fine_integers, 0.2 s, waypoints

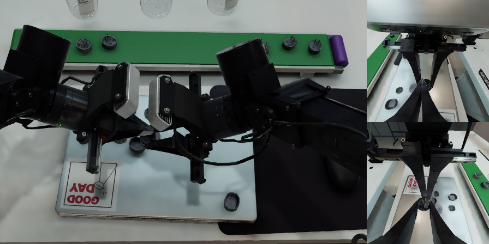R 309 5 113, 2 84 -55, 100 -1 1, 27. L 315 17 127, -2 -87 -49, -100 0 3, 1. Camera -2 -4 724, 48 -5 -87, -2 -100 5
30912,521,11307,-16335,-16208,-8948,2713,31459,1681,12729,15763,-15576,8952,108

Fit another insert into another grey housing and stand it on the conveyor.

30674,690,11497,-16137,-16182,-8890,0,31589,1736,12910,15720,-15738,9197,0
